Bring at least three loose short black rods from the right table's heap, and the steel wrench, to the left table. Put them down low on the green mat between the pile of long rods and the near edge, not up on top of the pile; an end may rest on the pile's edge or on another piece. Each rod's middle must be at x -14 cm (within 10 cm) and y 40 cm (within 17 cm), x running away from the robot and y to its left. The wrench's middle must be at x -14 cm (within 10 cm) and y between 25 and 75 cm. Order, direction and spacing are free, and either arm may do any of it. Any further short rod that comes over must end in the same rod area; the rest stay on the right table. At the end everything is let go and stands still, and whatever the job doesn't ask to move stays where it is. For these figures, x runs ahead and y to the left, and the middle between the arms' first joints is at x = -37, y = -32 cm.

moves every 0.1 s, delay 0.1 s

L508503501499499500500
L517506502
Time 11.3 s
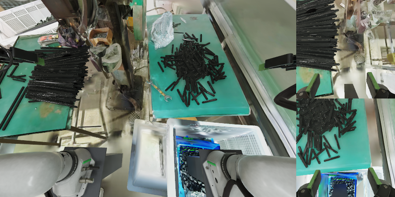C565 R614583316504589545600497497090e593536168 L393582322503588548600498498091e406536173

L535513505497496500493
L551518508496493499493
L568523512494490499489
L578527514494489498495
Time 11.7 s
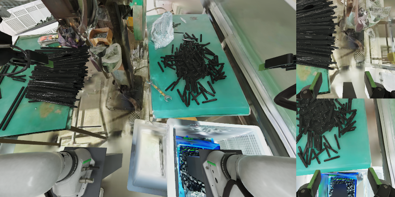C565 R614583316504589545600497497090e593536168 L404586323499590544600500503083e408534175

L584529516492487498490
L586529517491486497494
L587528518490485496489
L589527520490484495494
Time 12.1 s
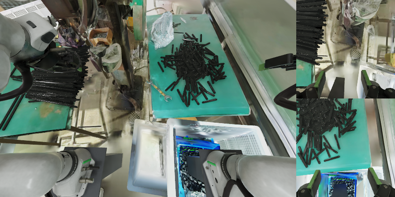C565 R614583316504589545600497497090e593536168 L426596324493593536599501516072e411527183

L590527521489483494489
L591528521489483494494
L589529522488482493490
L589530521487482493495
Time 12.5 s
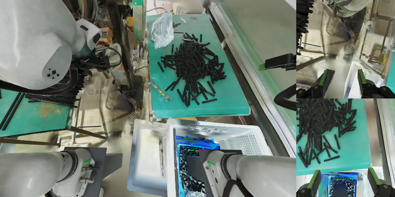C565 R614583316504589545600497497090e593536168 L447604327490595528596501529060e416519197

L589531521487482492490
L589531520487482492494
L587533519487482493490
L585534520488483493495
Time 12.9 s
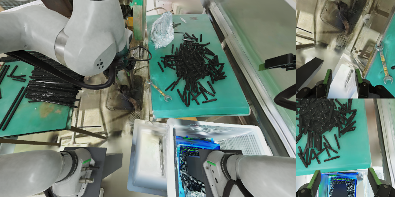C565 R614583316504589545600497497090e593536168 L475615331492598516589499546049e420513223

L585537520488484493500
L585539520488485492500
L583545520489486492500
L582552518489486492500
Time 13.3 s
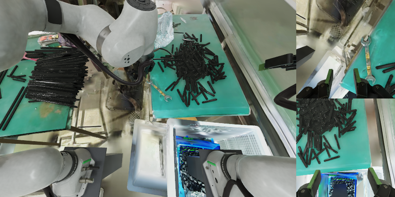C565 R614583316504589545600497497090e593536168 L496625334495600508582499558045e419515253

L569557515491490494500
L557558512494493497500
L540549511497496499500
L530538511
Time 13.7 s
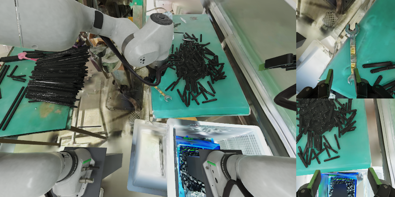C565 R614583316504589545600497497090e593536168 L512643335499600499577501564045e420525277

L521524511
L515513511
L511505511503499499500
L509500510503499500500
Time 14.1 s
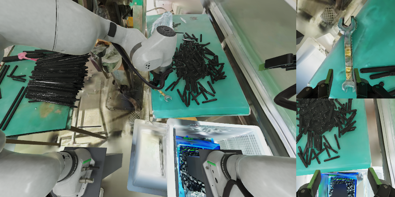C565 R614583316504589545600497497090e593536168 L516650336500600497577502564045e423531284

L508498509503499500500
L507497508503499500500
L507498507503499500500
L506498507503499500500
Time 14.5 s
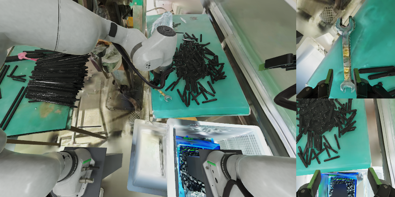C565 R614583316504589545600497497090e593536168 L516650337500600497577502564045e423531285

L506498506503499500500
L506498506503499500500
L506498506503499500500
L506498506503499500500
L506498506503499500500
L505498506503499500500
L504499504
L502500503
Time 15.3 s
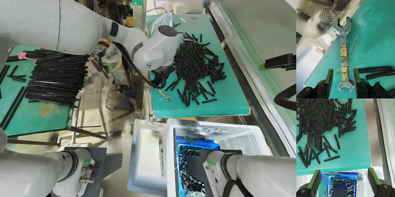C565 R614583316504589545600497497090e593536168 L517649338500600499576500565045e424531284

L501500502
hold
hold
hold
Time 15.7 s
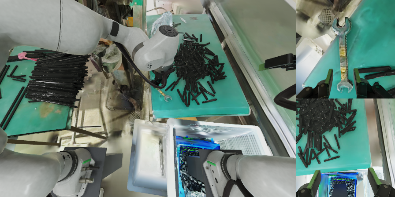C565 R614583316504589545600497497090e593536168 L518649338500600500576500565045e424531285

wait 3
L500510499
L501518498500499500500
L501521497
L501522497
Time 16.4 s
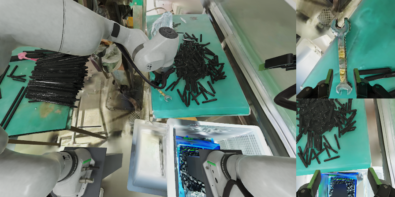C565 R614583316504589545600497497090e593536168 L518652338500600500575500566045e425532285

L500519497
L499515498
L499512499
L499510499
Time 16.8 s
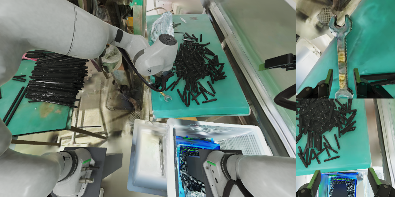C565 R614583316504589545600497497090e593536168 L518658338500600500575500566045e426535287

L499509499
L499509499
L499508499
L499505499
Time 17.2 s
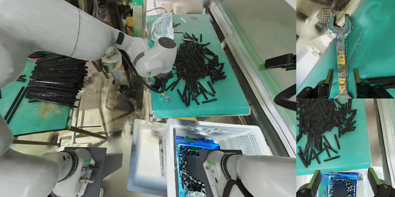C565 R614583316504589545600497497090e593536168 L518660338500600500575500566045e427536288

L499502499
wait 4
L498499500
L498499500
L498499500
L498499500
L498499500
hold
hold
L499499500500500500460
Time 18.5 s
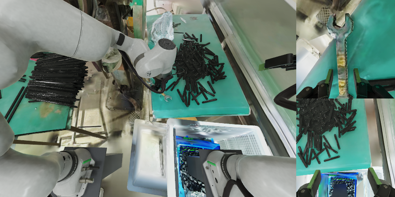C565 R614583316504589545600497497090e593536168 L518662338500600500575500566045e427536289

L499499499500500500460
L499499499500500500460
L499499499500500500468
L499499499500500500478
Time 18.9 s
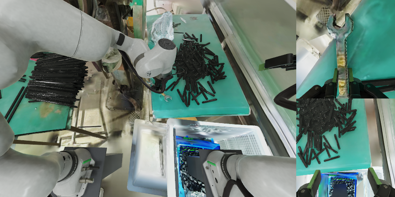C565 R614583316504589545600497497090e593536168 L518662338500600500575500566019e427536289

L499499499500500500482
L499499499500500500482
L498499499500500500482
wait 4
L498497499
L499496500
L499490500
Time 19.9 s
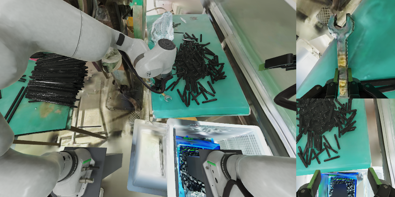C565 R614583316504589545600497497090e593536168 L518662338500600500575500566019e427536288

L500483500
L500471500
L500460499
L499460497
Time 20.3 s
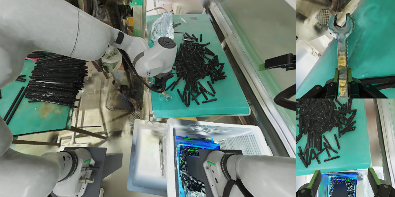C565 R614583316504589545600497497090e593536168 L518657339501600502575498566019e427534287

L498465496
L497476495497501501490
L498487494497502501490
L498493494496502500490
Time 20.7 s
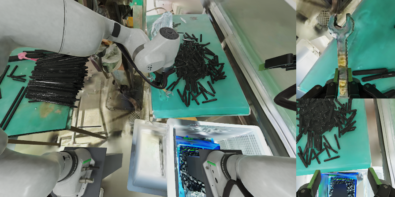C565 R614583316504589545600497497090e593536168 L518650339500600503574498567019e426531283

L499496494496502500490
L500496494496502500490
L501495495496502500490
L501495495496502500490
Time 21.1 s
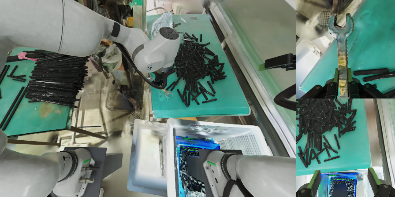C565 R614583316504589545600497497090e593536168 L518650339500600503574498567019e425530283

L501494495496502500490
L501494495496502500490
L501494495496502500490
L501494495496502500490
L501494495496502500490
L502494497497501500490
L502495500
L502497502
